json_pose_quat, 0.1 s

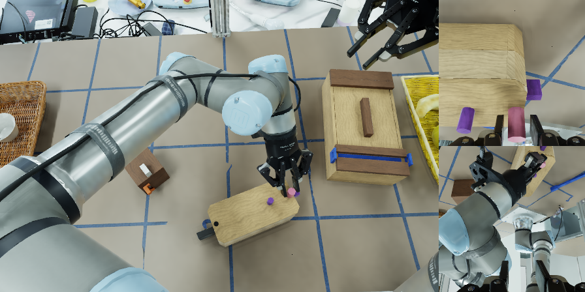R 504 -237 435, -48 69 -53, -82 -58 -1, 32. L 362 -153 131, -61 -21 -76, 33 -94 -1, 31. Camera 174 -3 817, 41 3 -91, -3 -100 -4
{"right": {"position": [0.504, -0.237, 0.435], "rotation": [0.225, -0.778, 0.401, 0.427], "gripper": 0.032}, "left": {"position": [0.362, -0.153, 0.131], "rotation": [0.053, 0.925, 0.161, -0.339], "gripper": 0.031}}

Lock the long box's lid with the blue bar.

{"right": {"position": [0.504, -0.236, 0.435]}, "left": {"position": [0.380, -0.146, 0.153], "gripper": 0.032}}
